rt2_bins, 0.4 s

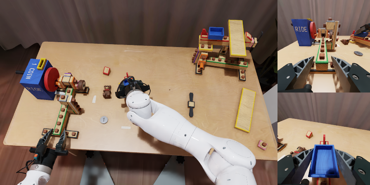R 554 30 78, 78 25 -58, 31 -95 0, 52. L 307 318 41, 96 -1 -26, -1 -100 0, 49. Camera 105 -46 829, 47 3 -88, 7 -100 0

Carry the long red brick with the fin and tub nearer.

0 127 128 135 128 126 128 222 128 128 128 128 128 128 98
